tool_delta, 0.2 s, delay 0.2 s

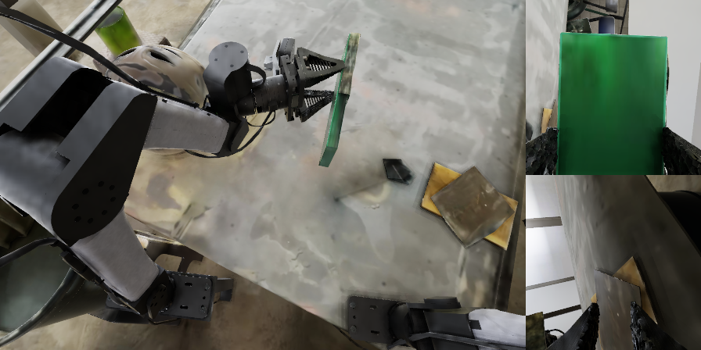R 500 530 103, -22 38 90, 7 92 -38, 26. L 102 370 320, 98 0 19, -1 -100 1, 74. Camera 552, -6 93 37, 100 6 0

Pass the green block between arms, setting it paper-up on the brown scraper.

R493448500496494501568 L500500500500500500459
